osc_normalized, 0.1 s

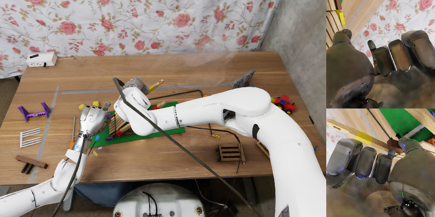R 570 62 155, 12 -35 -93, -99 -10 -9, 9, tips -39 -156 235, -38 -173 236, -19 -147 138, 2 -149 134, 22 -157 126. L 565 198 113, 75 -1 -66, 66 -1 75, 39, tips -75 144 227, -74 193 227, -35 155 127, -17 158 124, 2 165 116. Camera 33 -8 896, 56 -3 -83, -6 -100 0

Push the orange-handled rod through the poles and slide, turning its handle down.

[-0.006, 0.007, -0.009, -0.004, -0.005, 0.001, 1.00, 0.000, 0.000, 0.000, 0.000, 0.000, 0.000, 0.000, 0.000, 0.000, 0.000, 0.000, 0.000, 0.000, 0.000, 0.000, 0.000, 0.000, 0.000, 0.000, 0.000, 0.000, 0.12, 0.000, 0.000, 0.000, 0.000, 0.000, 0.000, 0.000, 0.000, 0.000, 0.000, 0.000, 0.000, 0.000, 0.000, 0.000]
